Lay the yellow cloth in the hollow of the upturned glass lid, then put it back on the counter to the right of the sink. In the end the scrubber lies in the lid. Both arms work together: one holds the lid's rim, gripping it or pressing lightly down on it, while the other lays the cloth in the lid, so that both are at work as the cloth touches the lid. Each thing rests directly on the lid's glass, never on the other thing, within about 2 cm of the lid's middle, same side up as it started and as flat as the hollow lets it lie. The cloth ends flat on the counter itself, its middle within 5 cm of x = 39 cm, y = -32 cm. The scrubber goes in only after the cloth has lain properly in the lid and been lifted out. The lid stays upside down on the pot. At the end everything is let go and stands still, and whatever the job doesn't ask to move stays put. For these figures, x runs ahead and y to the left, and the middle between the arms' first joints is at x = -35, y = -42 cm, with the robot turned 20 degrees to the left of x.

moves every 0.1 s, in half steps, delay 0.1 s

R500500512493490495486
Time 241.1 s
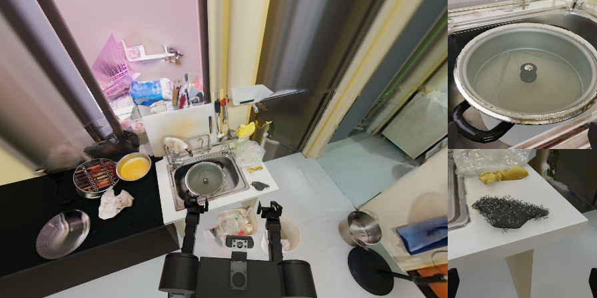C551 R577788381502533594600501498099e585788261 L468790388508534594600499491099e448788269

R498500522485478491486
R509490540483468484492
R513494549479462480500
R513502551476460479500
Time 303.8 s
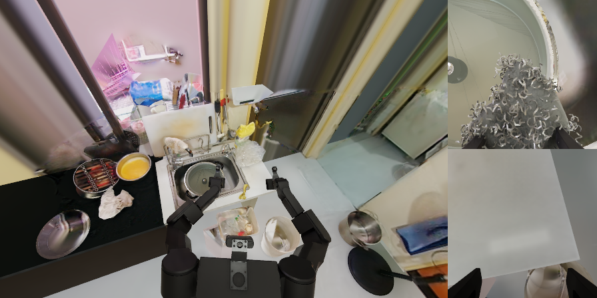C551 R587784412495586550599499511064e626746320 L497795419505587549600499492043e442755340

R438510484504508503500 L424488559
R406510478504504503500 L422502556
R403510475506510501500 L430514556
R405510476506508503500 L438520547500498502500
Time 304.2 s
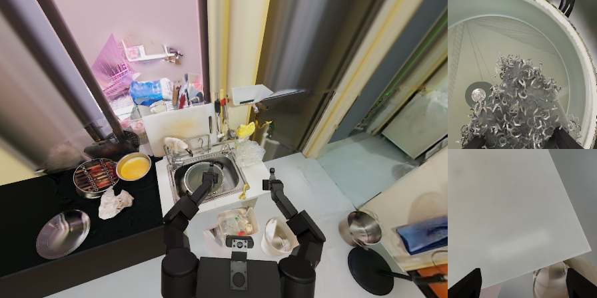C551 R581786410503585553600498498064e621750321 L486797428506586550599499490043e438752342

R401512473504506503500 L443528540
R407510474506512501500 L448532539
R407510474506510503500 L455534532
R402514471503508505500 L463528525
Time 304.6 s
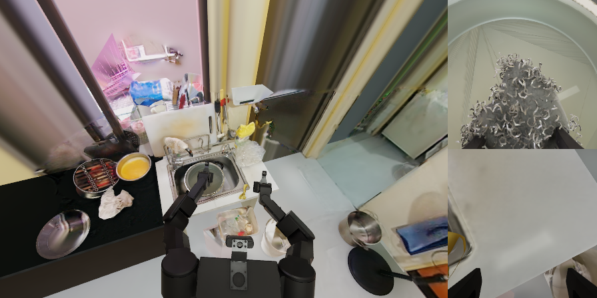C551 R567788407510582556599498485064e610756324 L477806434505586550599501489043e439750343

R412512473504510503500 L483516525
R415512475504510503500 L493508523
R440512482 L494496519
R456514485498502500500e470498517 L495494515
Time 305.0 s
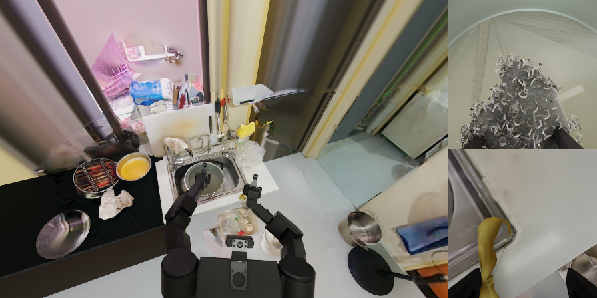C551 R552788403513580558597500477064e599760328 L473813436504587549600501490043e440750344

R470514486500508498500e474496517 L497494516
R465512489500506498500 L500498512
R460498498504504501500 L500498510
R465496499 L498498508
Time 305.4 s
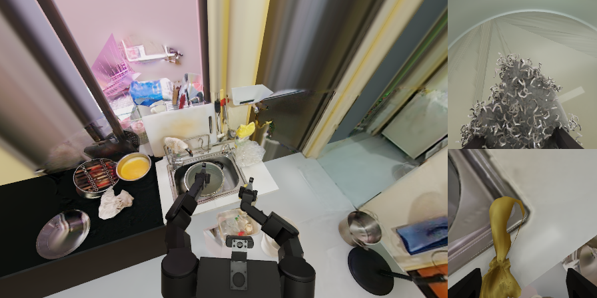C551 R547792399517581556596500472064e594761329 L473814437504586550600501490043e441750345

R480498500 L500496508
R484498499500502498500 L498494508
R482496501502504498500 L500492508
R474498499 L501492506
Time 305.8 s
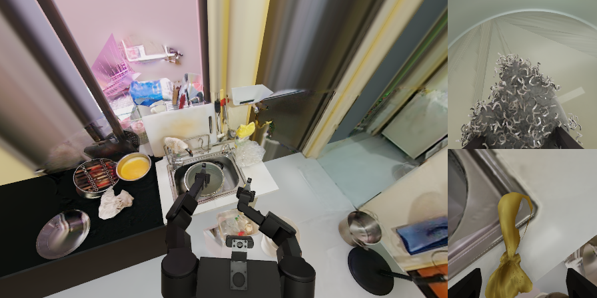C551 R545792399519580556595500469064e591761330 L472815437504586550600501491043e442750345

R474498499502502500500 L501490506
R482498499 L500490508
R484498501 L501490506
R487496502 L501492506
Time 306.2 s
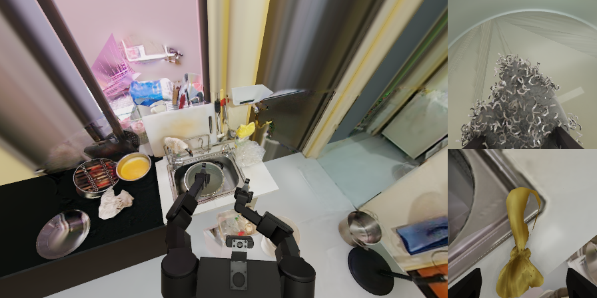C551 R542793398519580556595500468064e588762331 L472815437504586550600501491043e442750345

R491494502 L503492505
R491494502 L501492504
R491494502 L501494504
R491494502 L502496502
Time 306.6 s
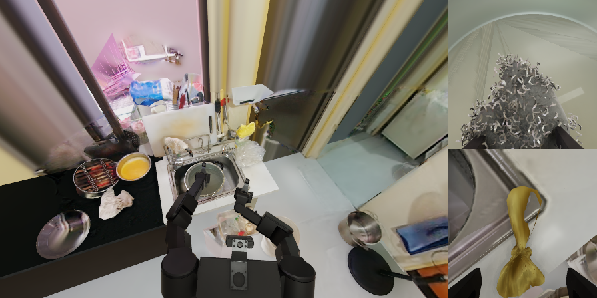C551 R541793398520580556595500467064e587762331 L472814438504586550600501491043e442749345

R493494503
R496496501
hold
hold
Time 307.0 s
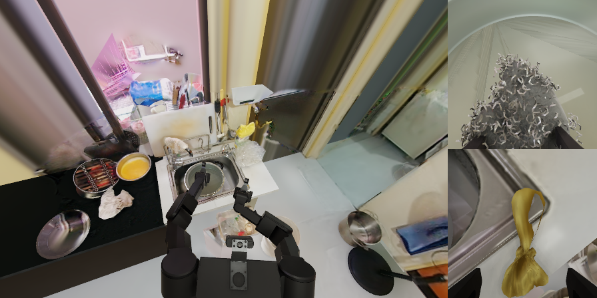C551 R540792398519580557595500468064e587762332 L472814438504586550600501491043e442749345

hold
R506524511500508500500 L500498500500500500515
R514548523498514502500 L500494500500500500515
R515564519491518504500 L498488500500500500521
R519568508491516502500 L498482502500500500512
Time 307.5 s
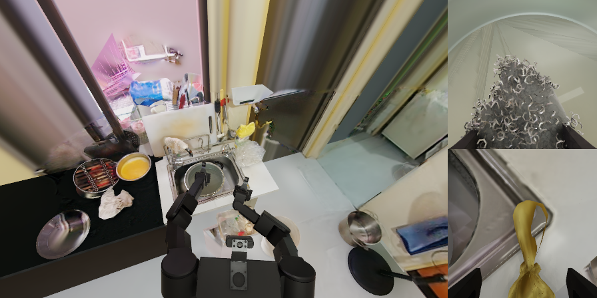C551 R541794403522578558593501463064e584763331 L472814437504587550600501491058e442749345

R515548499492510500500e476528475 L502484502502500498507
R507536493493506503500e484524477 L497472504
R503530494497504504500 L491466502
R503528494 L491462504
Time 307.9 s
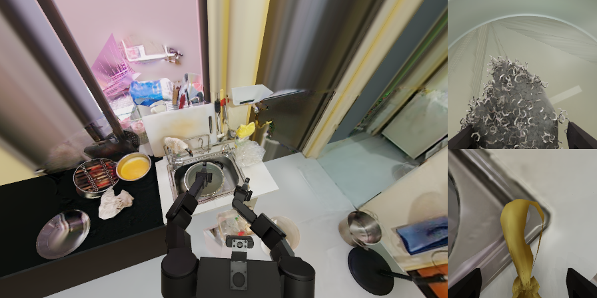C551 R543801405525579555591500458064e579767328 L474811437505587549600500491067e442749345

R503526493495502503500 L491466504
R502522492 L493472505
R502518492 L493476505
R500516492 L489478504
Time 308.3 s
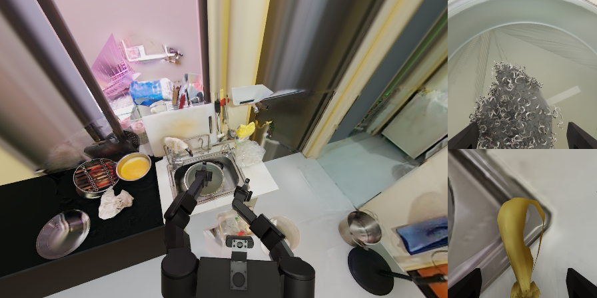C551 R544803405525579555591500458064e578768327 L475806437505587549600500491067e440748345

R500512492 L487476506
R500512490 L487474506
R502512492 L489474506
R502512492498500502495 L489482504
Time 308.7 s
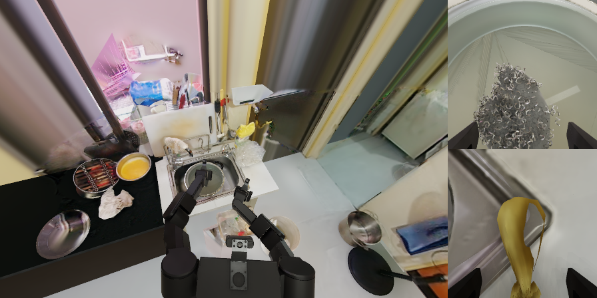C551 R543804405525580555591500458064e578768327 L474804437505587549600499491067e439748345

R502510492498500502495 L489488504
R501508494498502502492 L487492504
R503506494498502502492 L485494503
R503506494498500500492 L485494503
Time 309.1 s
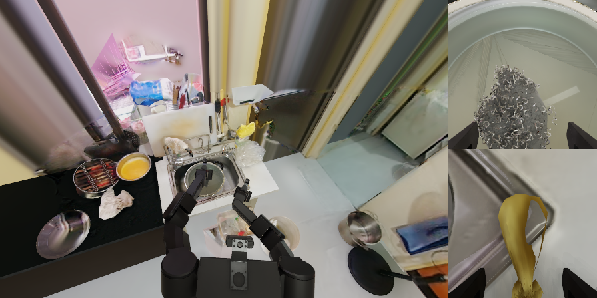C551 R543804405525580555591501458056e578768327 L475802437505587550600499491067e438747345

R505506497498500500492 L489494502
R502504498498500500492 L496496501
R502500500500500500492
R502500500500500498492
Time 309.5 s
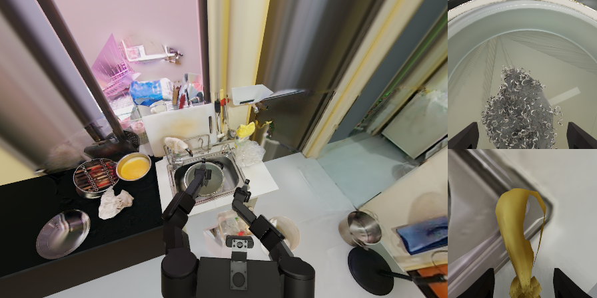C551 R543805404525581554590501457043e578768326 L473802437505586550600500491067e437747345

R502500502500500498492
R504500503500500500492
R502500502500500500492
R502500500500500498495
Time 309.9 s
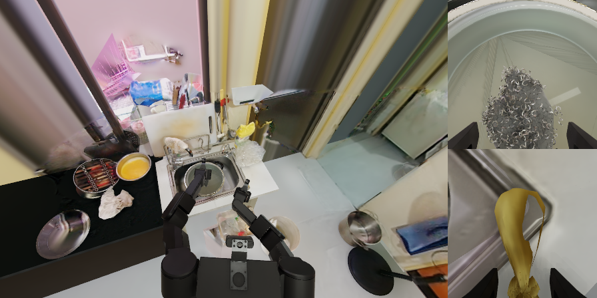C551 R543805404524581554591501458039e578768326 L473802437505586550600500491067e437747345

R502500500500500498506
hold
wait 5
R508474512 L498474487
R512448521 L495450473
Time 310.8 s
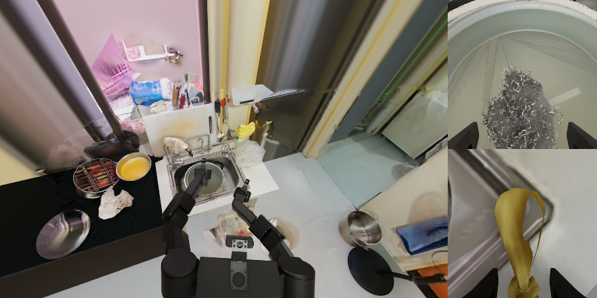C551 R543805404524581553591500458039e578768327 L473801437504587550600500492067e436747344

R526446546 L495444454508506500500
R533444572508496500500 L498460438513508498500
R531460569 L502486427511508498500
R542472567504500503500 L505494423513510496500
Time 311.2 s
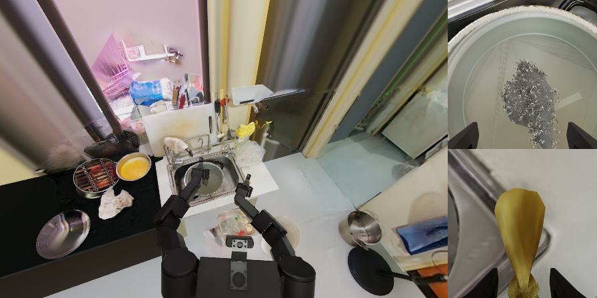C551 R546799411524582553592499461039e581763332 L470789430504583555600501491067e427748338

R544480570 L505490423515512495500
R546480570502500500500 L497494422515510497500
R543478571 L495498430513508498500
R539478573502500502500 L500498435511508496500
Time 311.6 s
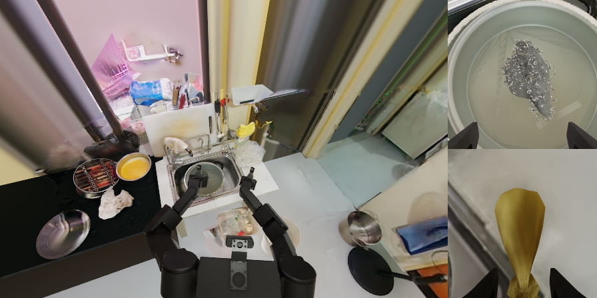C551 R553798423522582553593499463039e582757337 L468786418509577564599501486067e417753327

R533480570501500504500 L502498439511508496500e472524444
R531484569502500502500 L498504449506506499500e479522451
R520490565501498504500 L500508459502504498500
R511494557 L504506470502504498500
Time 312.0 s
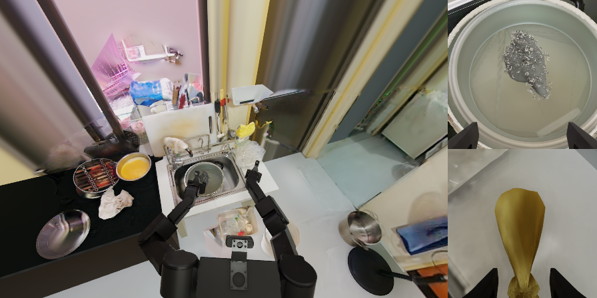C551 R562797436522582553594498465039e582750342 L467784409512571569598501482067e411756318

R503490537 L500508478
R496504522 L499514484
R484514517 L500514490
R483516515 L500516490
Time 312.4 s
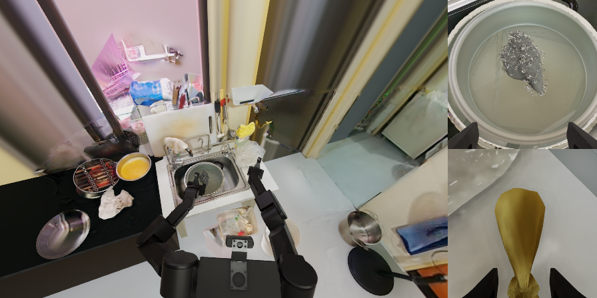C551 R566799442522582553594498465039e579744346 L467783407513570570598500481067e410756316

R483506515 L500516490
R485496515503498505500 L500512492
R481494513 L501506496
R479496512
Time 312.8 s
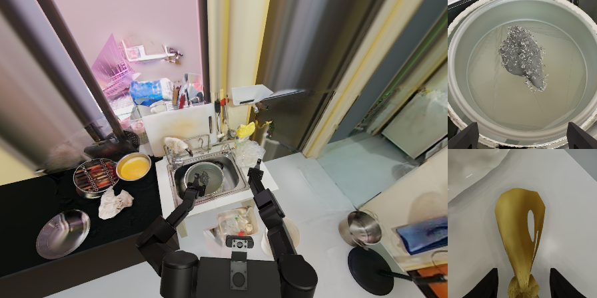C551 R567804442522583552594497465039e576742348 L467785406513571570598500481067e410757316

R475496514503498505500
R476502510
R478502506
R479502502
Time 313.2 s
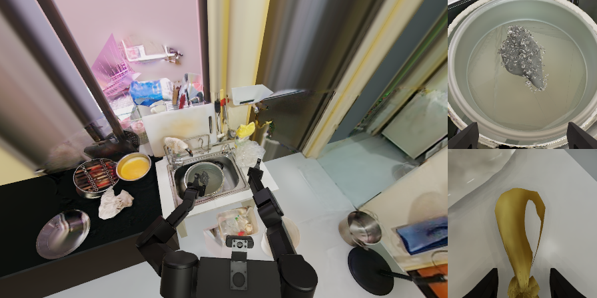C551 R567805444522582553594498465039e574741349 L467785405513571570598500481067e410757316

R481496504
R481494504
R481494504
R481494504
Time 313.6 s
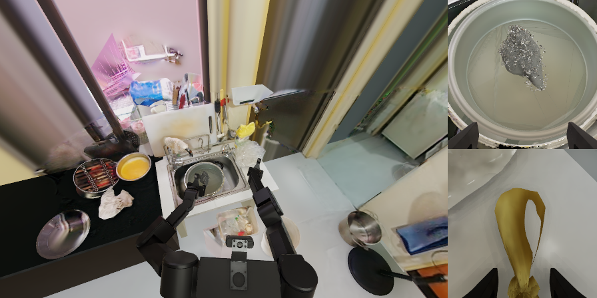C551 R567805444522582553594498465039e573740349 L467785405513571570598500481067e410757316

R481494504
R481494502
R483496503
R493494505
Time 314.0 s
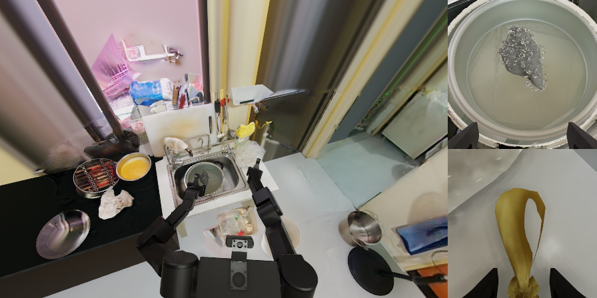C551 R565805444520582553594499466039e573740349 L467785405513571570598500481067e410757315

R502496502
R506500499
R506498501
R508496502
R506498501
R504496503
R504498501
hold
R504496503
R504496503
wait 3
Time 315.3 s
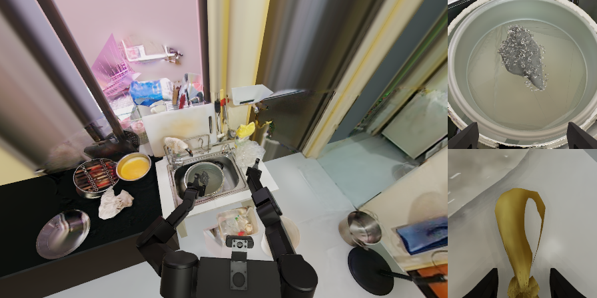C551 R564805444519582553594500466039e572740349 L467785405513571570598500481067e410757315

hold
hold
hold
R500498500500500500515
R500494500500500500515
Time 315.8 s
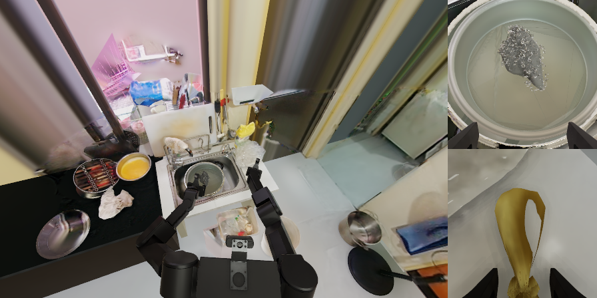C551 R564804444520582554594500466041e573740349 L467785405513571570598500481067e410757315

R498488500500500500518
R500486500502500498509
R500472498500498498505
R500460492
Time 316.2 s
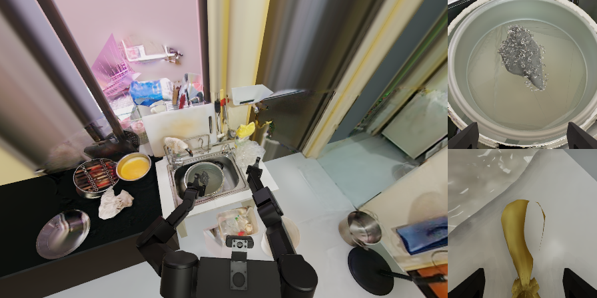C551 R564801445519582554594501465059e575741349 L467785405513571570598500481067e410757315

R502440470
R498432447
R490444437508494500500
R485452438508494500500
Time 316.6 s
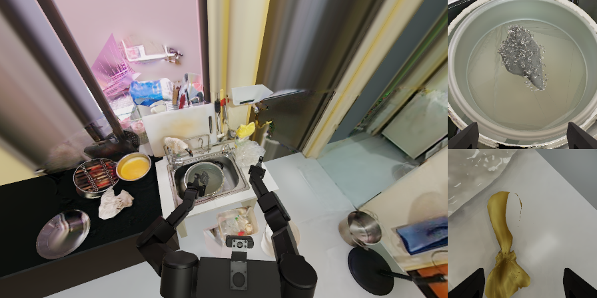C551 R567791437521583551593499463059e584746344 L467785405513571570598500481067e410757315

R480462455506492501500
R484472466504494501500
R494490480
R496502491
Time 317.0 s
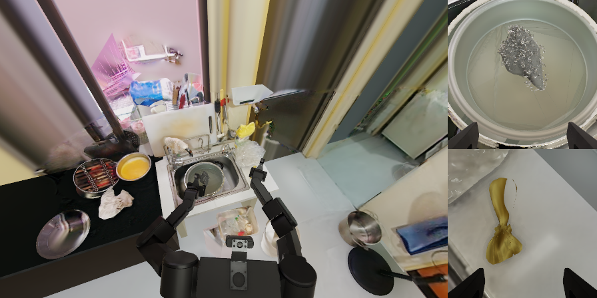C551 R566783429519582554594501465059e592750339 L467785405513571570598500481067e410757315

R497510495
R497510493
R499508496
R498504498
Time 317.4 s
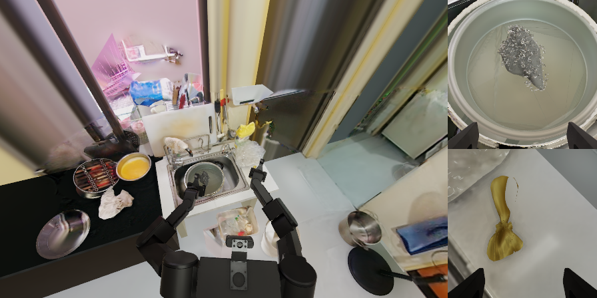C551 R566784428519582554594501466059e593751339 L467785405513571570598500481067e410757315

hold
hold
hold
hold
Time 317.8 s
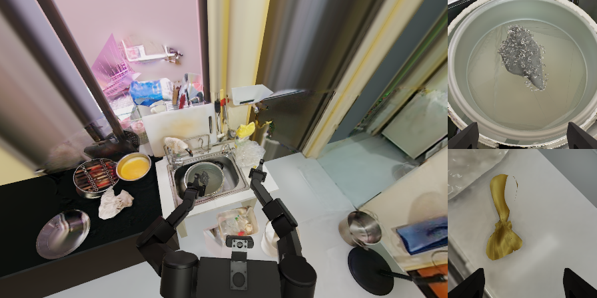C551 R566784428519582554594501466059e593751338 L467785405513571570598500481067e410757315

hold
hold
hold
hold
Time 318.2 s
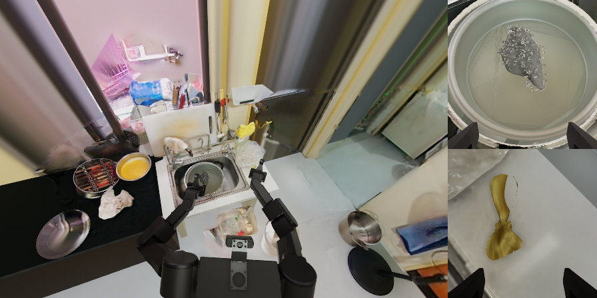C551 R566784428520582554594500466059e593751338 L467785405513571570598500481067e410757315

hold
hold
hold
hold
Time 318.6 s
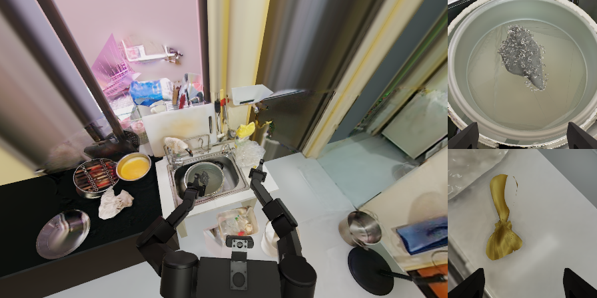C551 R566784428520582554594500466059e593751338 L467785405513571570598500481067e410757315

done
